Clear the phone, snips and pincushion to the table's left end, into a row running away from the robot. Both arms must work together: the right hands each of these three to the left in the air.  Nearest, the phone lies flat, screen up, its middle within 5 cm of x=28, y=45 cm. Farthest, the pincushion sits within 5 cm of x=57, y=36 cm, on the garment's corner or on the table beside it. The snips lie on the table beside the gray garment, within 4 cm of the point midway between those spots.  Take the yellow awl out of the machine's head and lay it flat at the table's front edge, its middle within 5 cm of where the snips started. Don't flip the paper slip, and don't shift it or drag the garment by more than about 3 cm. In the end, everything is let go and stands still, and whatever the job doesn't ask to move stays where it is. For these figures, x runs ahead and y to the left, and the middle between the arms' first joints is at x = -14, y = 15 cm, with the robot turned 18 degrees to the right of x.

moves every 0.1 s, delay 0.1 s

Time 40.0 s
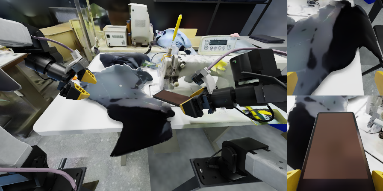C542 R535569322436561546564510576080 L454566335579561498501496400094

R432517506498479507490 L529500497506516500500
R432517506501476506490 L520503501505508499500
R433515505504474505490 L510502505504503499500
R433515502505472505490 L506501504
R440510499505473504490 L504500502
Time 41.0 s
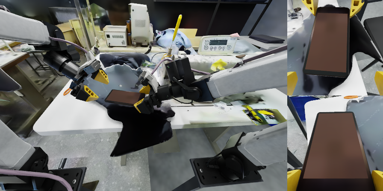C542 R494577331413547517519500598080 L462567333577563490486502401094

R487493495500493502490 L502500501
R488493496499493502490
R488493496499494502490
R488494496499494502490
R491497496498495501490
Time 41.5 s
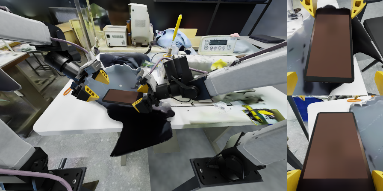C542 R492575331412545514516499599080 L463567333578562490486501401094

R495500497498497501490
R498500498
hold
hold
hold
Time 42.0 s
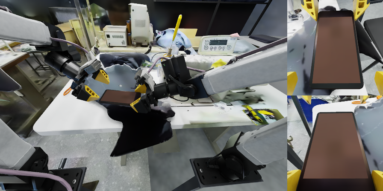C542 R491575330411545511512501599080 L463567333578562490486502401094

hold
L505504500
L511508499
L519514494
L523517491496499500500
L523514490496498500500
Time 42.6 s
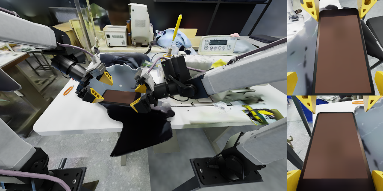C542 R491575330411545511513501599080 L469573334578562491485504401094

L521511490496498500500
L515505491497498501500
L510500493498497500500
L504496495
L501494495
